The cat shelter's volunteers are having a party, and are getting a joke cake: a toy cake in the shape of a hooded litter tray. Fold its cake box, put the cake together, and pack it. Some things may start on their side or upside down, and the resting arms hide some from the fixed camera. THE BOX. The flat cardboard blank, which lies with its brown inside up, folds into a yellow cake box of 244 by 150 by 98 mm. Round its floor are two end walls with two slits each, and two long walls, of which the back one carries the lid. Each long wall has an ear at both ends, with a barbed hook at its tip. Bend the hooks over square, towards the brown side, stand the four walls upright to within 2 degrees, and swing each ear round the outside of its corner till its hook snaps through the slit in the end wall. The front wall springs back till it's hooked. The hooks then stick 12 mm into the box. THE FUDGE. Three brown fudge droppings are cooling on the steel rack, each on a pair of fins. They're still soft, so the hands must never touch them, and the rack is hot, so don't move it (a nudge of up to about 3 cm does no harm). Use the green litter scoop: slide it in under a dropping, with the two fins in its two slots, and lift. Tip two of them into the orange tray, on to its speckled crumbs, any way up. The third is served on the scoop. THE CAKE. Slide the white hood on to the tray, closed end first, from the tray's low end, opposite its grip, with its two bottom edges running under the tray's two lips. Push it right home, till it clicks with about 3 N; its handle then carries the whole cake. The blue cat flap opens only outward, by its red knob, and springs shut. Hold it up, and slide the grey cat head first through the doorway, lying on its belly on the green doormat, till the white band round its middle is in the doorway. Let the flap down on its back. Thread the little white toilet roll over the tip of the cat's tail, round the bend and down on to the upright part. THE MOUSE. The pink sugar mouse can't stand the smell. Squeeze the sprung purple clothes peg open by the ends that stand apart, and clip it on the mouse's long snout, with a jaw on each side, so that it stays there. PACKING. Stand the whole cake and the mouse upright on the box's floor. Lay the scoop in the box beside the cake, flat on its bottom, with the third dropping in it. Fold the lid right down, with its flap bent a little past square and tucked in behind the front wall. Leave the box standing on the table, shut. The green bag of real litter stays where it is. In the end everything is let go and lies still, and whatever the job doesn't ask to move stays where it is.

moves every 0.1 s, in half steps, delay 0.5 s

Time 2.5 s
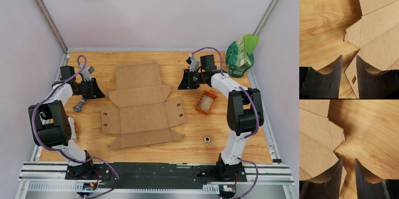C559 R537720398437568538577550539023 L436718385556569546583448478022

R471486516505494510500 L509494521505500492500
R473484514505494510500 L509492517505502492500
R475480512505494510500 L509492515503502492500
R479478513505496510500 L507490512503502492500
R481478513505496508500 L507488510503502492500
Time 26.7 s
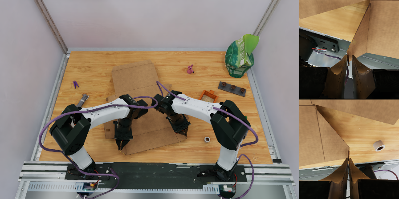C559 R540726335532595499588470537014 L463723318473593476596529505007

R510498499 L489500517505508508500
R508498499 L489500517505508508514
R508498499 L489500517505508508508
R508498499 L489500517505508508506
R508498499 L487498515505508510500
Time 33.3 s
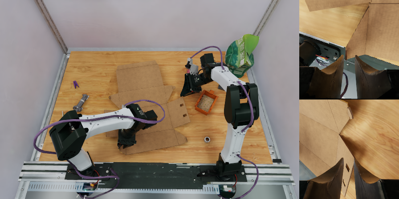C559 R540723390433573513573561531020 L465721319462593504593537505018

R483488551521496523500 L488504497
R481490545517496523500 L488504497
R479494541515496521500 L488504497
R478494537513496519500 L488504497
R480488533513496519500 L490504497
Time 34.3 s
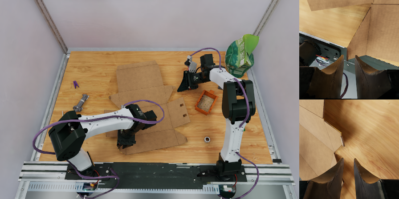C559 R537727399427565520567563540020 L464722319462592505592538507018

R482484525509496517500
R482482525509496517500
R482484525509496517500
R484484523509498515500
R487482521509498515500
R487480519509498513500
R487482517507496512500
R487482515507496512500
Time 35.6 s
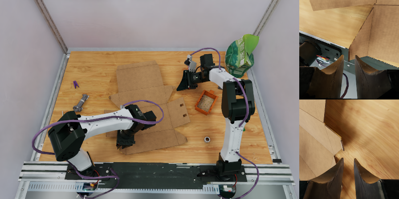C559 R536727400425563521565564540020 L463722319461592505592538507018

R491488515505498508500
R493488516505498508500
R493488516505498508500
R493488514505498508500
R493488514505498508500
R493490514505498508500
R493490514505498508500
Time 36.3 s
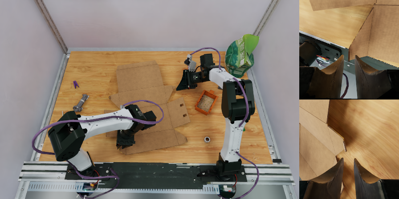C559 R535726400424561521564565541020 L463722319461592505592538507018

R493490514505498508500
R493490514505498508500
R493490512505498508500
R495490512506498506500
R497490510504500504500
R497492510
R497492510
R497492510
R497492510504500504500
R497492510504500504500
R497492508
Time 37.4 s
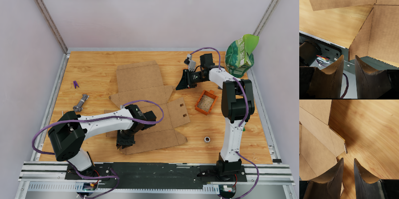C559 R535726401423560521562566542020 L463722319461592505592538507018

R497492508
R498494506
R498494506
R500494506
R500494506
R498494506
R498494506
R500494506
R500494506
R500494506
R500494506
R498494506
R500496504
R500498504
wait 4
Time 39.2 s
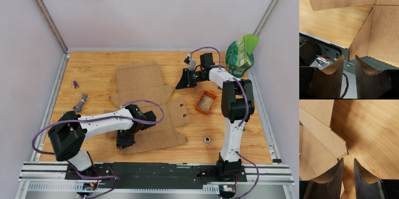C559 R534725402422559521562566543020 L463722319461592505592538507018

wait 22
R500494500504500502500
R498486500510502505500
R498480500512502505500
R498484496510502505500
R500480494508500503500
R500474496508500503500
R500474494506500502500
R501476492506500500500
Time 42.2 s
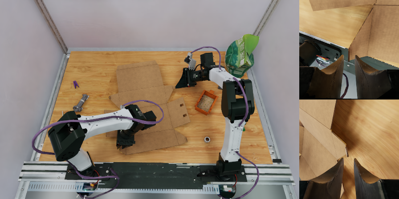C559 R534725403421557523561566544020 L463722319461592505592538507018

R501476492
R501476492
R501476492
R501476492
R501476492
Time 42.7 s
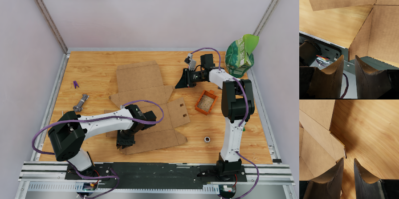C559 R534726403421556524560566544020 L463722319461592505592538507018

R501478492
R500488496
hold
R500510496
R500512496
R500512496
R500512496
R500512496
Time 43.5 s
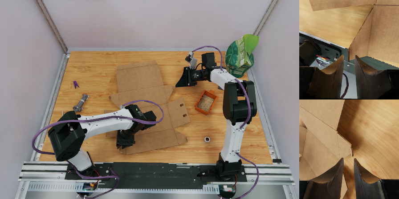C559 R534721403420555526560565547020 L463722319461592505592538507018

R500512496
R500512496
R500512496
R500510496
R500508498
R500506500
R500506500
R500506500
R500506500
R500506500
R500506500
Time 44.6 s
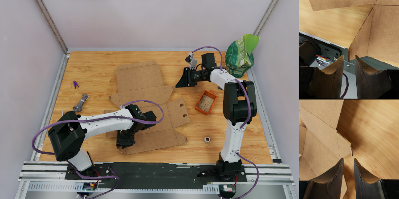C559 R534722402420555526560565546020 L463722319461592505592538507018

R500506500
R500506500
R500506500
R500506500
R500506500
R500506500 L500500498504500500500
R500506500 L502500498
R500506500
R500506500
R500506500
R500506500
R500506500
R500504500
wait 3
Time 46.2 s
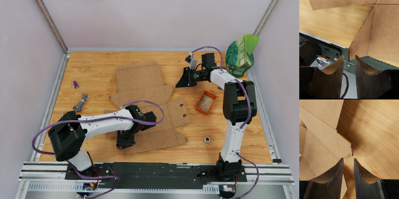C559 R534722402420555526560565547020 L463722318461592505592539507018

R498502502
R496502502
R490506503
R486508505
R486506505
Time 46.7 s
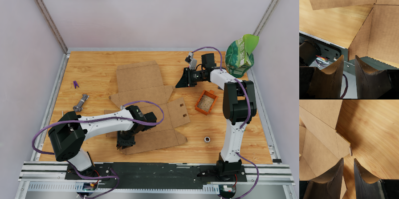C559 R534723402420555525560565546020 L463722319461592506592539508018

R486508507
R482508507
R482506507
R482506505
R484502505
R488500505
R490500505
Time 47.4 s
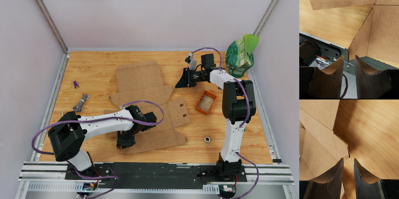C559 R534724403420555526560566545020 L463722319461592507592538508018

R492500503
R494500504
R492498503
R492498503
R492498503
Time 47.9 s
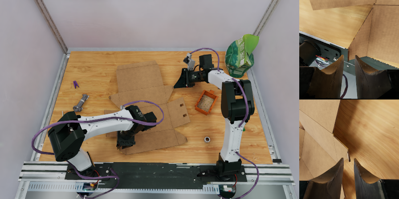C559 R532725404420555526560566545020 L463722319461592507592538508018

R492498503
R492498503
R494498504
R496498504
R500496504
R502496504
R500496504
R500496504
R500496504
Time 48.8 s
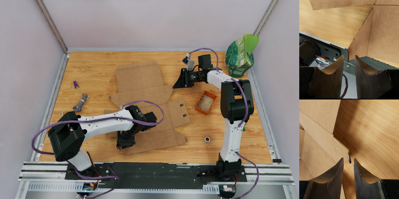C559 R531726403421555525560566545020 L463722319461592507592538508018

R500496504
R500496504
R500496504
R500496504
R500496504 L498500500
R498498504
R498498504502500502495 L498502500500500500495
R498498504502500502495 L498502500500500500495
R498496504502500500495 L498502500500500502495
R498498502500500500492 L498500500500500502493
R498498500500500500495 L498500500500500502495
R500498500500500500494 L498500500500500502495
R500498500500500500495 L498500500500500502495
R500498500500500500495 L498500500500500502495
hold
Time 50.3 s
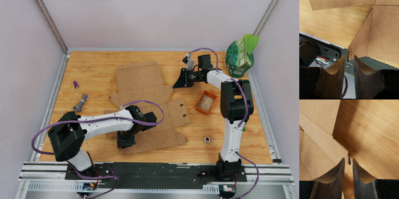C559 R531726404421555526560565546013 L464722319461592507592538508011

hold
hold
L498500500500500502505
hold
hold
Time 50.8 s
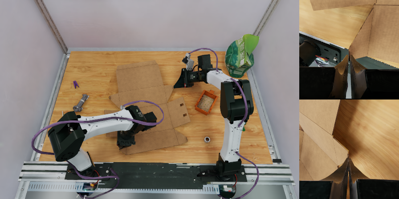C559 R531726404421555526561565545002 L463722319461592507592538508002

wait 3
R500496500500502496500 L498500500
R498496500503504492500 L496500500498500500500
R498494498503508482500 L496502502
R498490496506514474500 L494502502494500498500
R498486494508518466500 L492502501492500497500
R501478490508522462500 L490502501490500497500
R503478486509524460500 L490504501488502495500
R507482484507526460500 L492504499486502495500
R511486485505526460500 L492506497484502495500
R513490485505526460500 L494506496484502495500
R515490485505528458500 L496506496482500495500
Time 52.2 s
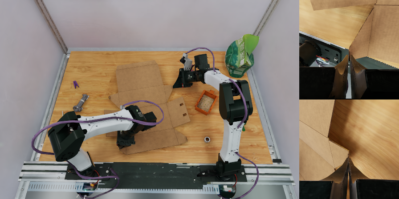C559 R529726405431565533572554544002 L463722319460592506592539508002

R515488483505528458500 L496508494482500495500
R515486485507528456500 L496510494482500495500
R515482485507528458500 L498510494482500495500
R515480487507528458500 L498510494482500495500
R515480487507526458500 L500510494480500495500
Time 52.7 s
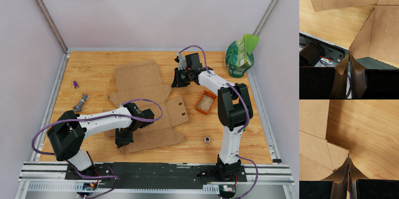C559 R528725405450575542585537537002 L461721320460592503592539506002

R515482489507526456500 L500510494480500493500
R515486491507528456500 L502512494482498493500
R516494493507528456500 L504510494483498491500
R518506493505530456500 L506510494483498491500
R521510491505532456500 L506512494483498491500
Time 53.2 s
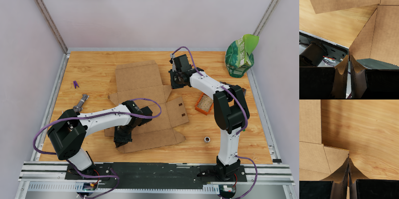C559 R528725404475582551596513525002 L459722320460592498592540502002

R521508491505532454500 L506512494483498491500
R521504491507530456500 L508510495483498491500
R521500491507530456500 L508510495483498491500
R525500490506526464500 L510510495485498491500
R525498490504522468500 L512508495487498491500
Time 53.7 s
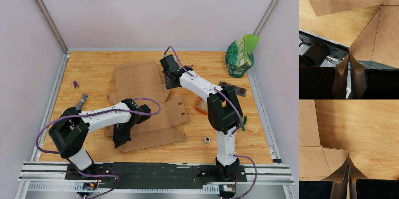C559 R526722403503582557598487513002 L458722320460591492592540499002

R527498490503518478500 L512506495489498489500
R527496492503514484500 L514506497491498489500
R527498492503510488500 L514504497491498489500
R524498494503508488500 L516504497493496490500
R522498495503508488500 L516506497493496490500
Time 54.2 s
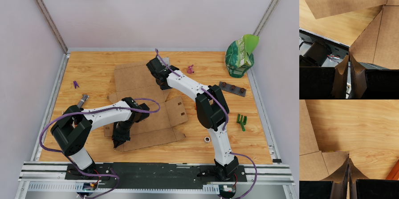C559 R525723403524578558595469502002 L457723320459590487591541497002

R522498495503508488500 L516506497493496490500
R522496495503508490500 L516506497493496490500
R522496495503506490500 L516504497493496490500
R520496497503506490500 L516504497493496490500
R520498497503506490500 L514504499495496490500
